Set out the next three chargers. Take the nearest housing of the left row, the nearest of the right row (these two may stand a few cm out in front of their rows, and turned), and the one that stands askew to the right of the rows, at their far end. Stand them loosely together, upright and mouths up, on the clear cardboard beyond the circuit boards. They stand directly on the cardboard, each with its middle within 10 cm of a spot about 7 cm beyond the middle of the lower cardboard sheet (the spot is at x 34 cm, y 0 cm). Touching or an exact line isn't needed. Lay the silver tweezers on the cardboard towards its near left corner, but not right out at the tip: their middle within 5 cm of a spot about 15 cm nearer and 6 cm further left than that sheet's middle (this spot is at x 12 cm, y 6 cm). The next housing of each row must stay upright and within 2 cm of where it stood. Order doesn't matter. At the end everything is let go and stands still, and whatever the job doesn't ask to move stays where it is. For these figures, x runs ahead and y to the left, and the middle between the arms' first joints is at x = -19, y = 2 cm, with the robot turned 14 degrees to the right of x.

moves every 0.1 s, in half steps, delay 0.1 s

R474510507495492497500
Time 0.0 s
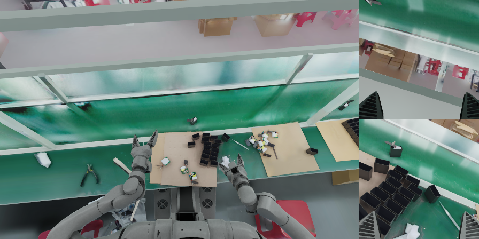C561 R573777336496564576589467532119e631742224 L450738362500535594404528489119e379710234

R448522513487486495500
R426526520482480495487e529412612
R416526526481474497487
R430524518482478500485
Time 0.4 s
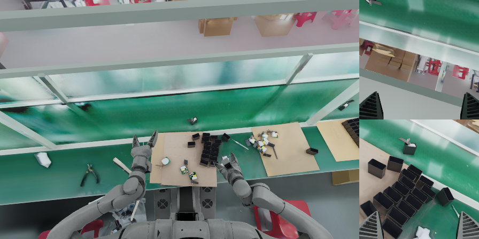C561 R563781340490571570584469544108e635732237 L450738362500535594404528489119e379710234

R451516513487484500492
R468510510492488503491
R478500511495492502495
R487498511497494501492
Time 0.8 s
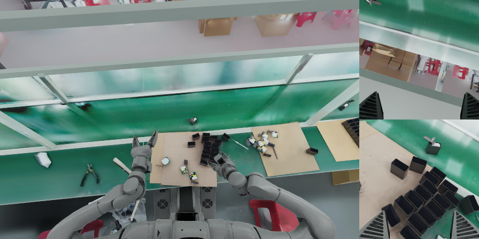C561 R553786341482577561579475556092e635725250 L450738362500535594404528489119e379710234

R484482521500494500495
R484486519497492501491
R483474527502492501493
R483472527502492501490
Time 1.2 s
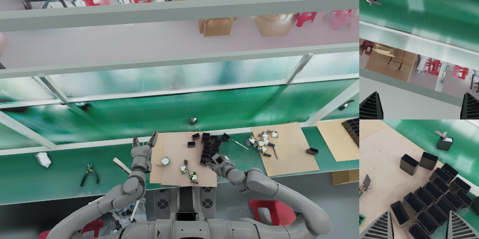C561 R550788341478580555577479561080e635727255 L450738362500535594404528489119e379710234

R484482521497492501494
R488478523499492502490
R488472528502490501494
R488496514493488496484e479538566
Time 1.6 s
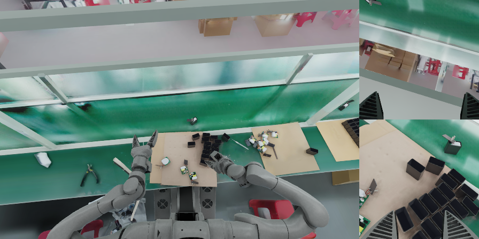C561 R546788342473583550573483566065e634728263 L450738362500535594404528489119e379710234

R482490522491484495488e465550588
R471480525493480496484
R479486518491482495491
R484496510489486494489
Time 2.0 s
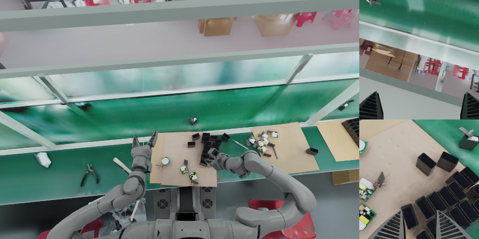C561 R543791343472588539565488575042e629734276 L450738362500535594404528489119e379710234

R489498508490488493495
R492492511493490492491
R498486521497490489495
R496492516495488488491
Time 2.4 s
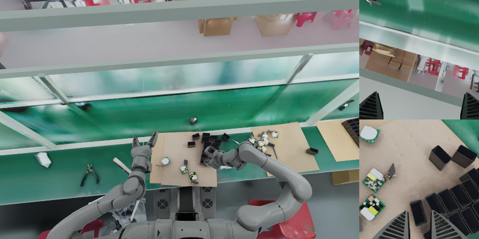C561 R541795340474593526558493581029e625728286 L450738362500535594404528489119e379710234

R495490518495488488494
R493496517492486485492
R494502512490484481495
R491504513487478477500
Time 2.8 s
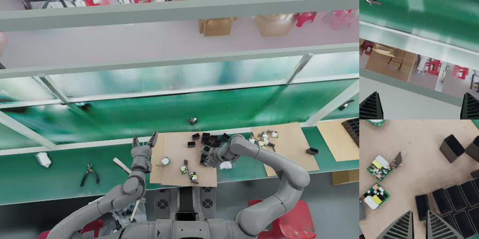C561 R541798339482597514549496587017e620716296 L450738362500535594404528489119e379710234

R489512508483474473500
R488506510488478476500
R490504511492484480500
R497504505495492488500e458464523
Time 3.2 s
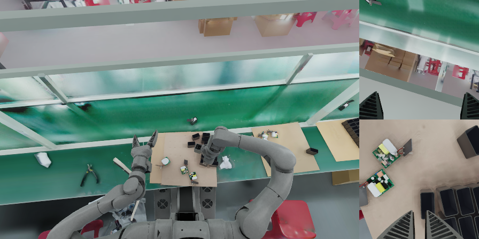C561 R539802339496600501536500593016e607702309 L450738362500535594404528489119e379710234

R499498506
R498496508
R499500506
R500500504
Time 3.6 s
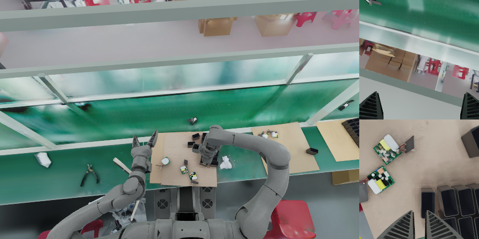C561 R539802339500600499534501594016e602698312 L450738362500535594404528489119e379710234

R500500504
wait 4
R500534500
R500568500
R500584496
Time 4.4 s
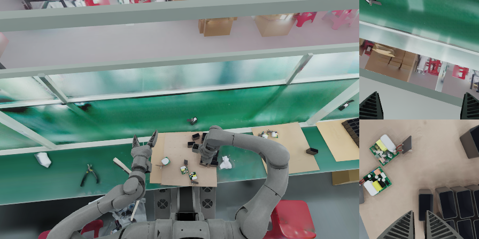C561 R539806340500600500534500594016e602700312 L450738362500535594404528489119e379710234

R498582495e496524503
R499558493e496504503
R494528499
R495506504502500501484
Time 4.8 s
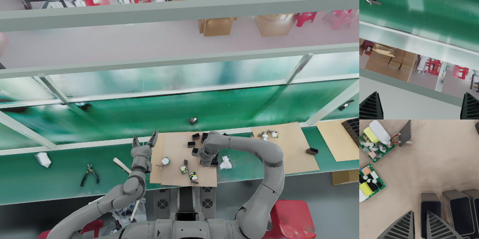C561 R539819339500600499534501594016e602704313 L450738362500535594404528489119e379710234

R500498500500500500484
Re496470500
Re496472500
R497496501
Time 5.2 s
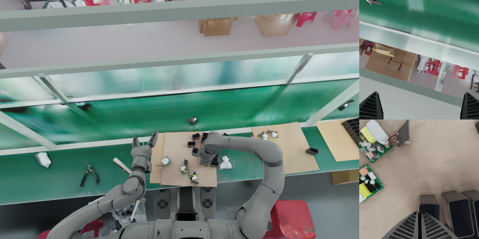C561 R539820340500600500534500594001e601702313 L450738362500535594404528489119e379710234

R497498496
R497500496
R497500496
R498500495
R498500495
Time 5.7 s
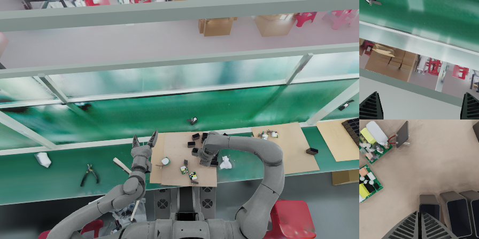C561 R539820340500600500534500594001e601701313 L450738362500535594404528489119e379710234

hold
hold
R498466499
R497432501
R477398515502492501500
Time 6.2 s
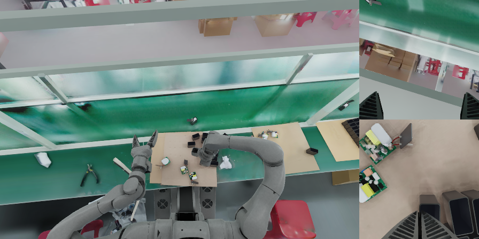C561 R538816339500600499534501594001e600698313 L450738362500535594404528489119e379710234

R454384523503486499500e456420506
R431412541504480497500e425432519
R412442551504474497500
R402466546503472499500
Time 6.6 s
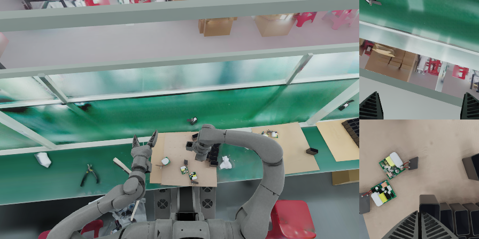C561 R527798344499600499524501597001e591687315 L450738362500535594404528489119e379710234

R397478541501470498500
R410486534501474498500e407474510
R424488528503480499500e422474502
R460490524504488500500
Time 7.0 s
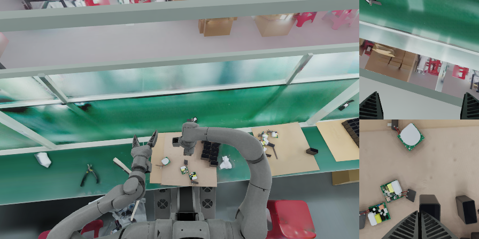C561 R509794350500600499506501600001e574683318 L450738362500535594404528489119e379710234

R487496511
R502500505
R502498505
R503498506
R502498505
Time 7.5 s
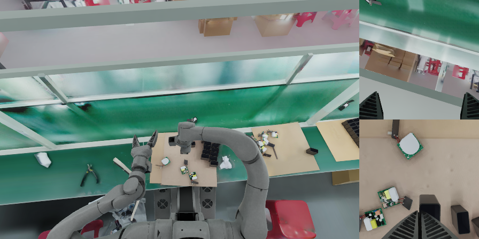C561 R505793352500600500503500600001e570682318 L450738362500535594404528489119e379710234

hold
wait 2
R489506526500498500500
R475510552500494500500
R456518572500492500500
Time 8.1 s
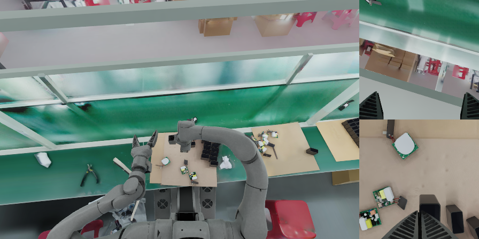C561 R504793357500600500502500600001e567683318 L450738362500535594404528489119e379710234

R447522581498490499500
R448540574497490501500
R451558565499490502500
R465586541499492502500
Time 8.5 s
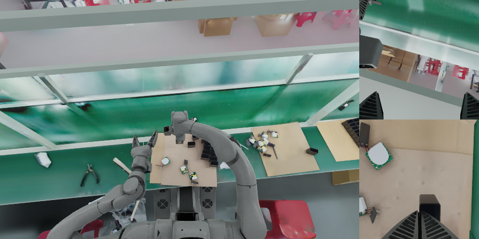C561 R495799375500600501495499600001e553695320 L450738362500535594404528489119e379710234

R474604520497494501500
R487594502
R490578493
R497552494e498548499
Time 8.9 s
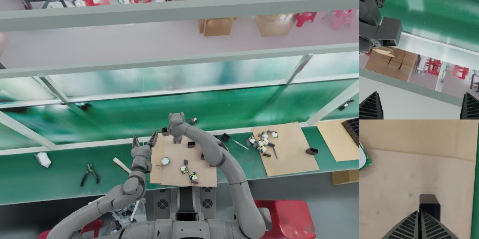C561 R493814378500600500493500600001e546708320 L450738362500535594404528489119e379710234

R497534496e501534498
R500520491
R500508496
R498504495
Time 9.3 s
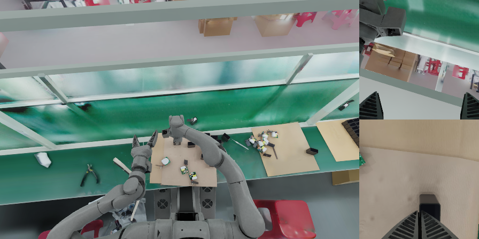C561 R492819378500600500492500600001e546714319 L450738362500535594404528489119e379710234

R498504495
R498504495
R499504497
R499504497
R499502497
R499502497
R499500497500500500516
R499500497500500500516
R500468496500502500512
R503438499
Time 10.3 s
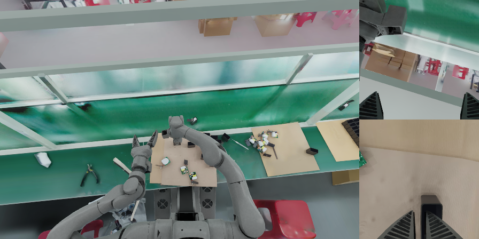C561 R492819377501600500492500600015e547713320 L450738362500535594404528489119e379710234

R520416492
R538410479501504503500
R563432470502508501500
R578460462503508499500
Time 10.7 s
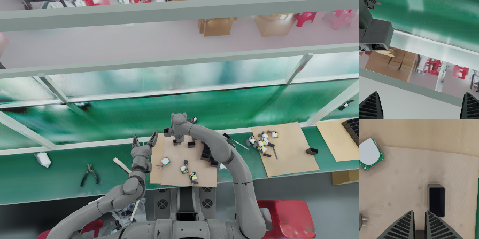C561 R498806373500600499494501600015e555701321 L450738362500535594404528489119e379710234

R593480447500510500500e615466496
R603488441500510500500e623478489
R618496438500512500500
R615494431501512503500
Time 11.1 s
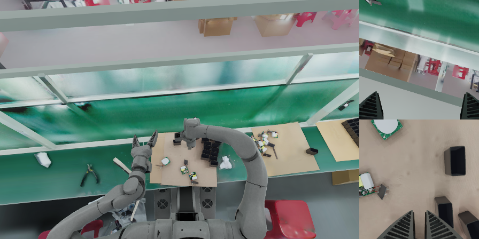C561 R517803362501600500500500600015e577693320 L450738362500535594404528489119e379710234

R615492431501512503500
R616492429500512500500
R615498431500510500500
R614502433502508501500
